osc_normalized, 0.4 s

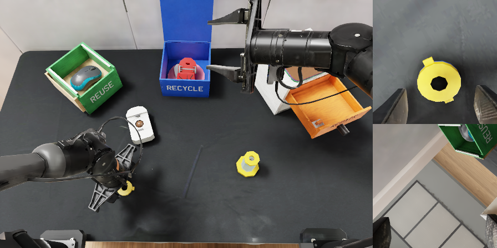R 366 -46 313, 38 86 -34, -71 4 -70, 75. L 169 181 41, 0 0 -100, 89 -45 0, 52. Camera -1 -5 718, 44 3 -90, 0 -100 -3

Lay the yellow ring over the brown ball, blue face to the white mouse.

[0.000, 0.000, 0.000, 0.000, 0.000, 0.000, -0.50, -0.003, 0.001, -0.056, 0.000, 0.000, 0.012, -0.05]
